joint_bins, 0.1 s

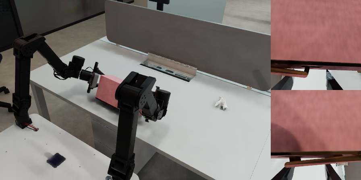R joints 6 103 41 35 -39 -85, 415 -148 90, 61 71 -36, 52 -2 85, 43. L joints -8 107 44 35 40 85, 423 135 91, 58 -73 -35, -51 0 -86, 44. Camera -411 -663 833, 67 48 -57, 58 -81 0

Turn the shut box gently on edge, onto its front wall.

128 129 121 142 129 127 129 127 129 122 141 127 130 128
